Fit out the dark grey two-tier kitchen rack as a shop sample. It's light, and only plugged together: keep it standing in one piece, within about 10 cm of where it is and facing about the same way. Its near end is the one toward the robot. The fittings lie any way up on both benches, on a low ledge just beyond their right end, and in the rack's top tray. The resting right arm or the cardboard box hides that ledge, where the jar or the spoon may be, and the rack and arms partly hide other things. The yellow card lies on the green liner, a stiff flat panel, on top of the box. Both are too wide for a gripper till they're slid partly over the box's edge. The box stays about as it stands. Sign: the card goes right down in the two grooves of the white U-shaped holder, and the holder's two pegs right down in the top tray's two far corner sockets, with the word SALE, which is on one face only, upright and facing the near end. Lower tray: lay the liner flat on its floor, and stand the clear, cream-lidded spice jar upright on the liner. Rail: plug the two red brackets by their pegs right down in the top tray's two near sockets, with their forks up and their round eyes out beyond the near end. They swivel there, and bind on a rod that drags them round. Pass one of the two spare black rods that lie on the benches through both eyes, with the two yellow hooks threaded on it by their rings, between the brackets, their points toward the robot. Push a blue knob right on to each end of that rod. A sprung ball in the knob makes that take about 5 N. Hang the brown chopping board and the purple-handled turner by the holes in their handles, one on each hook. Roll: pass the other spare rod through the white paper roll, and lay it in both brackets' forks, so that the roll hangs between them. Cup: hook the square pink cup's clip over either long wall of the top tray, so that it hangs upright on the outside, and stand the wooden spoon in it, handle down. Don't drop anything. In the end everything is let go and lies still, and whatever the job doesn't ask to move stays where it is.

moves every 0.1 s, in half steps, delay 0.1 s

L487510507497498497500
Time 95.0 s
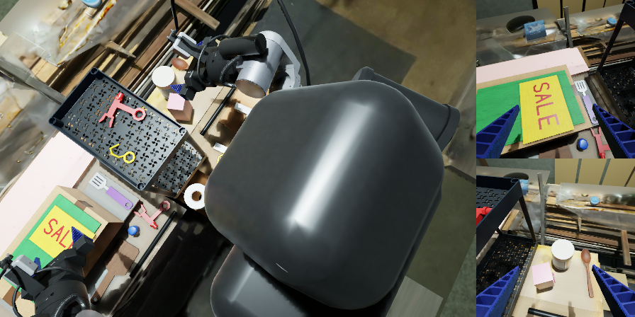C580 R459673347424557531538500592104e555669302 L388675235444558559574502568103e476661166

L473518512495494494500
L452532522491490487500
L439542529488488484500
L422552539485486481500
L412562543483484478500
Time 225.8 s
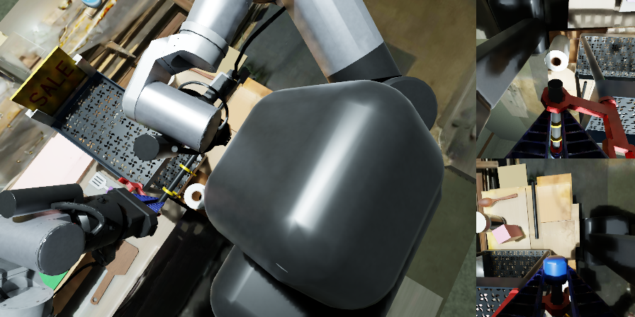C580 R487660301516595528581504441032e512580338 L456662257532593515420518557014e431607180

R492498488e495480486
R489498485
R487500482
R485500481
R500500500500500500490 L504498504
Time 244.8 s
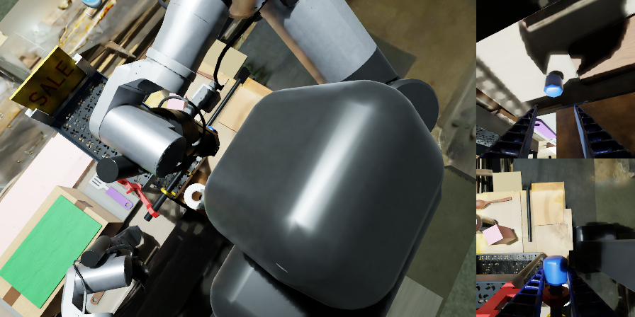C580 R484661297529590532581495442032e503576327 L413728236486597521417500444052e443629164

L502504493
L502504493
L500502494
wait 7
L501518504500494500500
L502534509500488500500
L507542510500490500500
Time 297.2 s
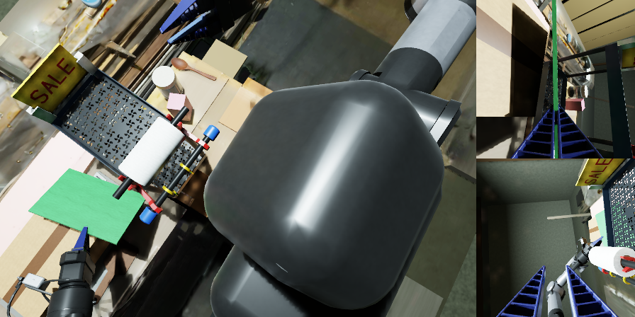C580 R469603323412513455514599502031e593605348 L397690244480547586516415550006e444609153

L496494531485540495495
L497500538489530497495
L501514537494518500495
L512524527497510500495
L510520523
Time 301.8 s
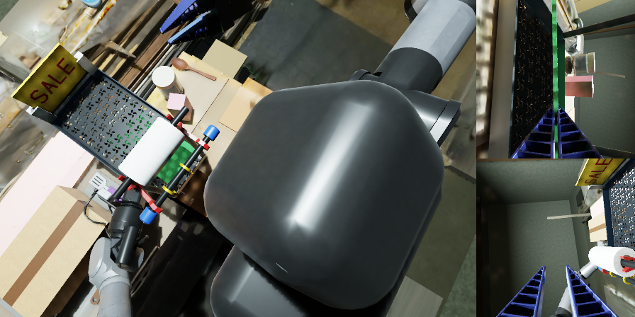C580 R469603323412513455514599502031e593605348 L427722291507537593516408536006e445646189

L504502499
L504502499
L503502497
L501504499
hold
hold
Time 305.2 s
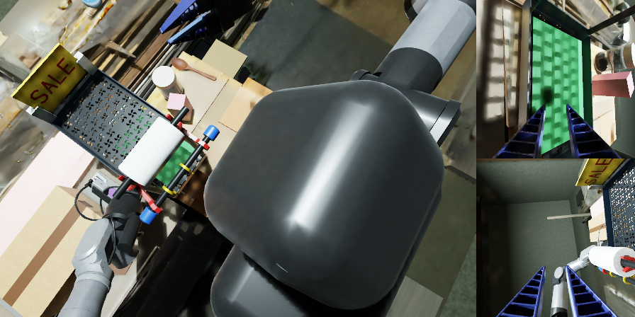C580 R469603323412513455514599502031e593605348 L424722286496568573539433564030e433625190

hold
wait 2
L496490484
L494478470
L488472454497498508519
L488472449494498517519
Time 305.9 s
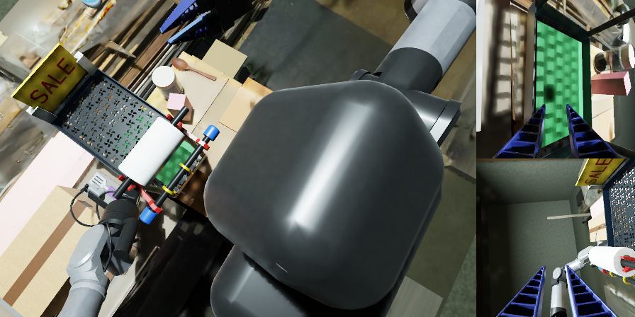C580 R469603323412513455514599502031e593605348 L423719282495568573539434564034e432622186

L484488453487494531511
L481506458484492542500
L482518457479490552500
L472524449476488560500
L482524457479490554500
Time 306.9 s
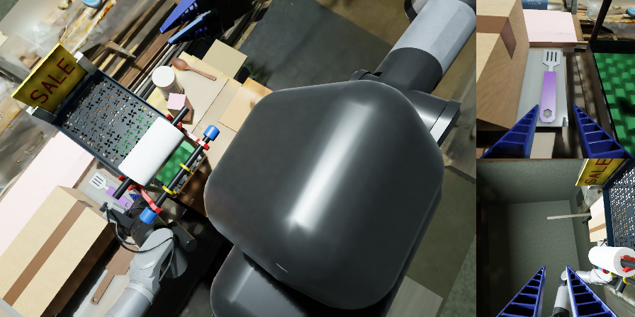C580 R469603323412513455514599502031e593605348 L410722261433558547555496583049e439635182

L493506490495498510500
L499504496
hold
hold
L499502496
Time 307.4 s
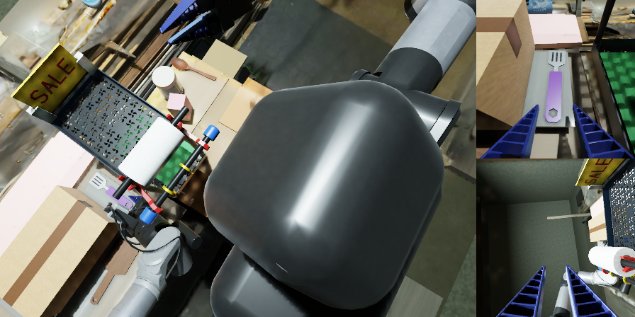C580 R469603323412513455514599502031e593605348 L409723259429555545554501584049e440638184

L499502496
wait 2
L497504500501502499500
L493506501
L492508500503502500500
L491508502
L493510501503502500500
L494508505
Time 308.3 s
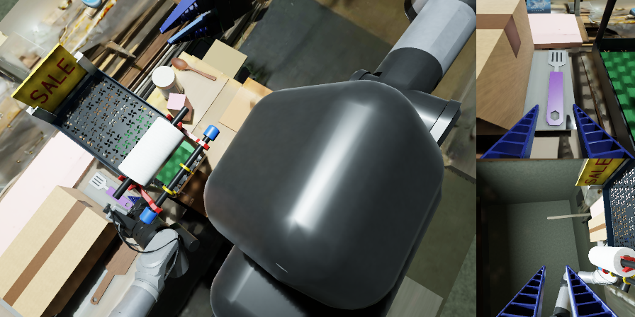C580 R469603323412513455514599502031e593605348 L408725260430554547556499583049e440638183

L496510504503502497500
L494510505
L491508502503502500500
L491506505
L491508502503502500500
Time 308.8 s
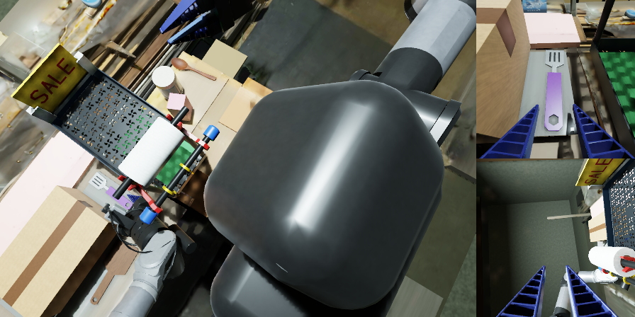C580 R469603323412513455514599502031e593605348 L406727261432553550558497582049e441639183

L500500500500500500500
L500500500500500500500
hold
hold
hold
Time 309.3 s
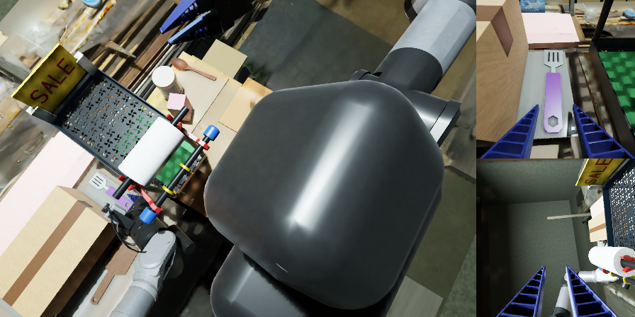C580 R469603323412513455514599502031e593605348 L406728262432553551559496581049e441639183

L499496501
L500498500500500500460
L500498500500500500460
L500498500500500500464
L500498500500500500483
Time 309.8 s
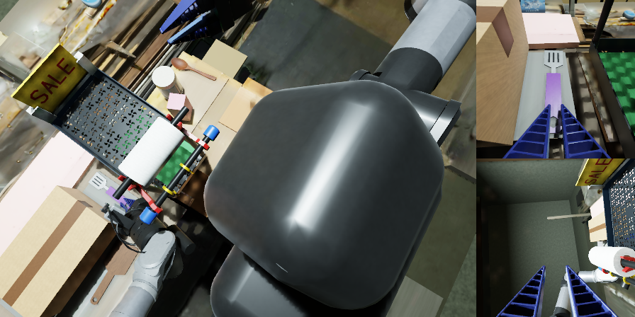C580 R469603323412513455514599502031e593605348 L406728262432553551559496581009e441639183

hold
hold
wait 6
L500500500500500500540
L500500500500500500540
L500500500500500500530
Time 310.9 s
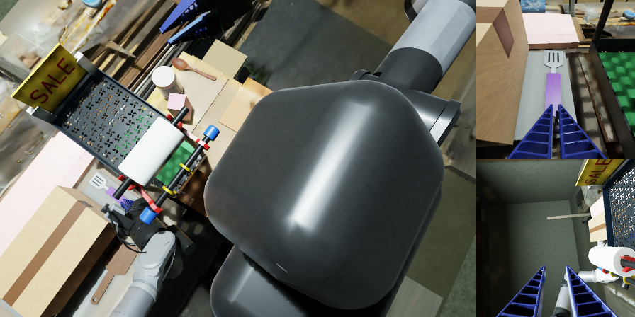C580 R469603323412513455514599502031e593605348 L406727261432553551559496581020e441639183

L500500500500500500510
hold
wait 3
L507488496
L515476489
L520468487
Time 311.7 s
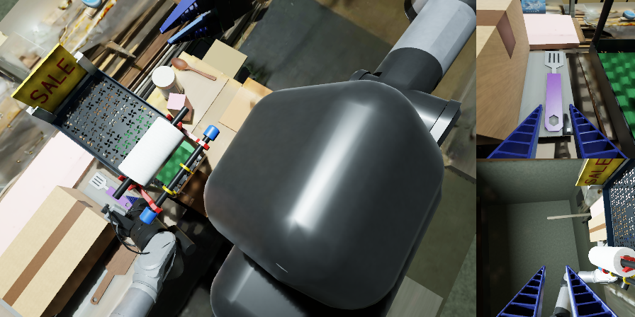C580 R469603323412513455514599502031e593605348 L407726261432553551558496581039e441638182

L523466484
L513482488
L503500492
L499506496
L500504497
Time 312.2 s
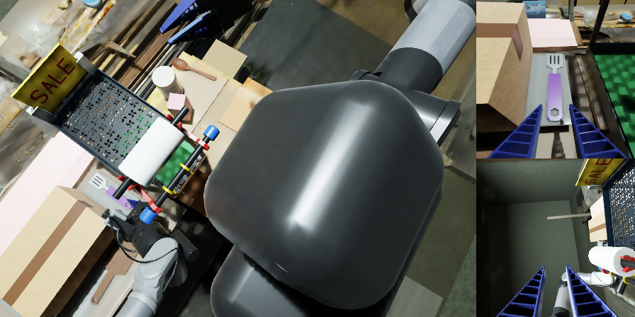C580 R469603323412513455514599502031e593605348 L409721258432553551559496581039e440635178

hold
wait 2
L499504501503500500500
L496508504
L496512504
L494510505
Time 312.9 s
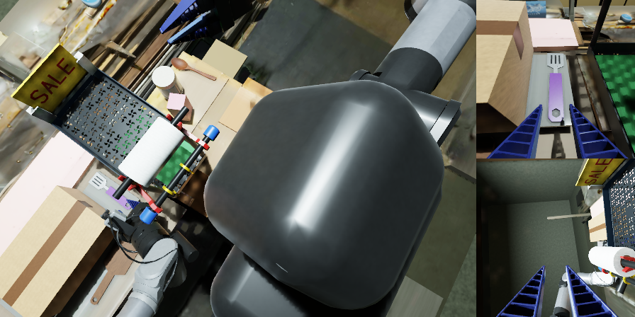C580 R469603323412513455514599502031e593605348 L409722258432552552558495581039e440636178

L494512505
L494512505
L496510504
L496510504
L497510506
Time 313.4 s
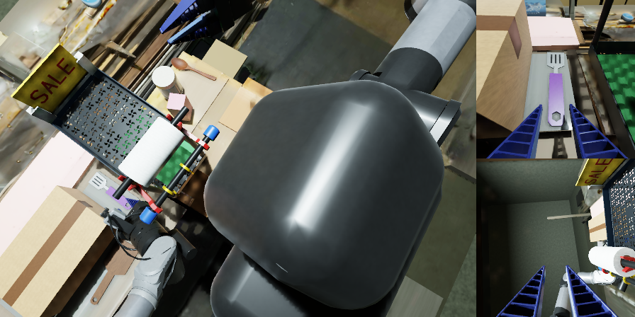C580 R469603323412513455514599502031e593605348 L407724259432552552558495581039e441638179

L495510507
L494510505
L494512505
L496512504
L496510504
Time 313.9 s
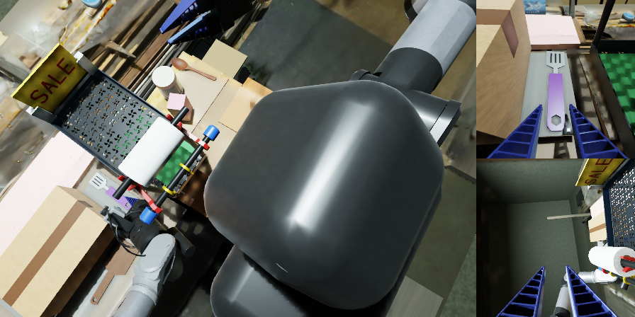C580 R469603323412513455514599502031e593605348 L406727260432552552558495581039e441639181

L494510505
L494510505
L496512504
L496512504
L496512504
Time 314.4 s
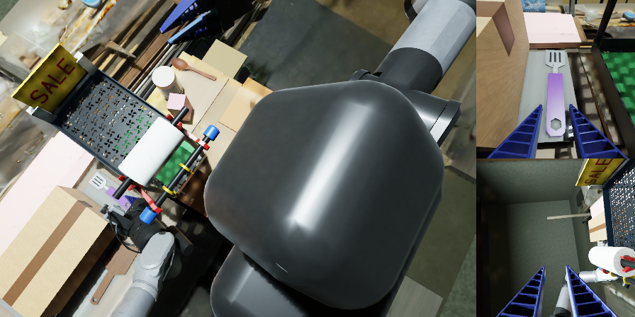C580 R469603323412513455514599502031e593605348 L405729261432552552559495581039e442641182

L497510503
L500508500
L500508500
L500508500
L500508500
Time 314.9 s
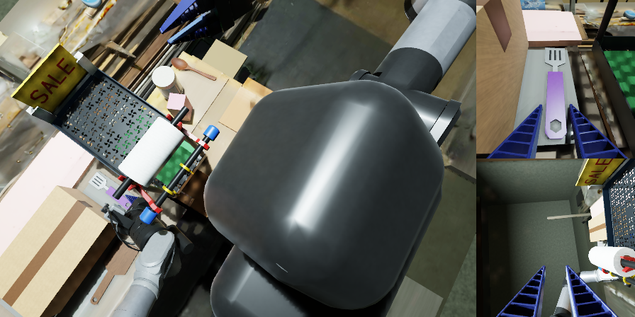C580 R469603323412513455514599502031e593605348 L404731262432552552559495581039e443642184

L500510500
L500512497
L500500500500500500500
L500500500
hold
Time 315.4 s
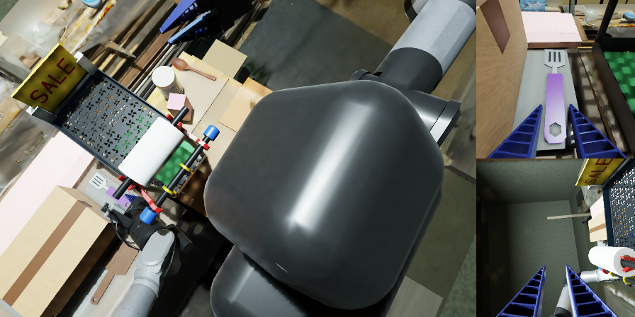C580 R469603323412513455514599502031e593605348 L403731263432551552559495581039e443643184

hold
hold
L500500500
L500500500500500500460
L500500500500500500460
L500498500500500500474
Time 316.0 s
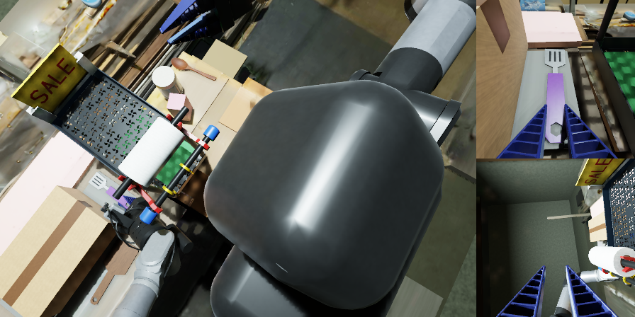C580 R469603323412513455514599502031e593605348 L403731263432551552559495581026e443642184

L500498500500500500475
L500500500500500500475
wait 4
R489506491492498500500 L501478499
R477514483483494496500 L503458497
R460526471473490492500 L504432499501500499490
R446532462467488487500 L508420500503502494490
R438538448468482475500e414520536 L517404501505504482490
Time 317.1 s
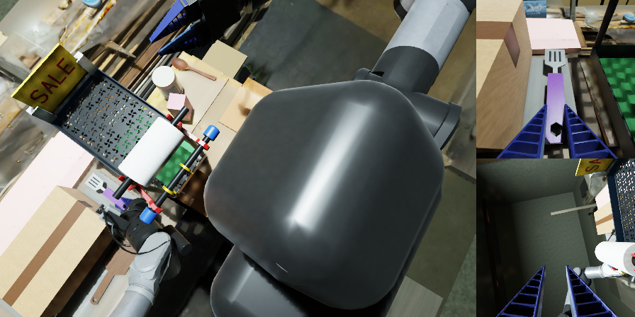C580 R463606318415508448517598487031e586605351 L404722261432553552558495581025e440635179

R435538441473478465500e395516534 L525396501503504470490
R435528432486476456500 L527380508502504463490
R439528431497476446500 L528374512500506459490
R441524430507476442500 L516370515498506456490
R442524428511476441500 L507390513493504463490
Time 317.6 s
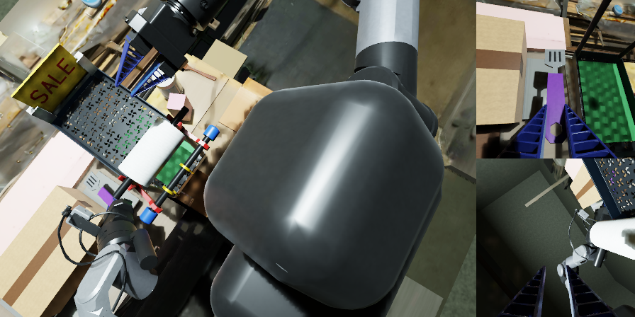C580 R448615302434530431558579479031e558603358 L410697260454572552555478580025e434609170

R465508459507486469500 L502412514496502472490e504424496
R466508463508490471500 L495420510494500473490
R478514479507494475500 L494430511497500479490
R469508461510488472500 L488426508495498477490
R478512479507494478500 L494440505495498477490
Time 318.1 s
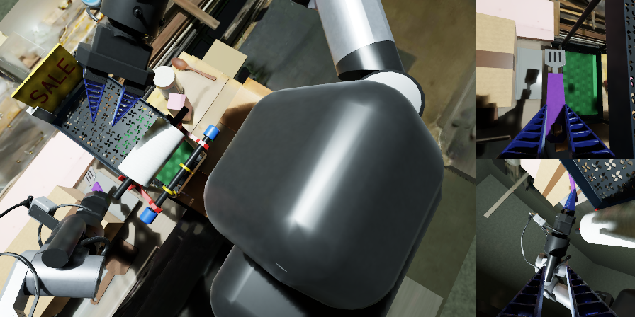C580 R439619291457553427582556493031e531596353 L412678261477585547549468581025e435590169

R474504466507492478500 L495410510501496475490
R471512472508494468500 L508390503502494463490
R473508465508492473500 L503366506510490464490
R478506482508496482500 L507368502516488467490
R488504492506498489500 L514372498518488470490e512494478
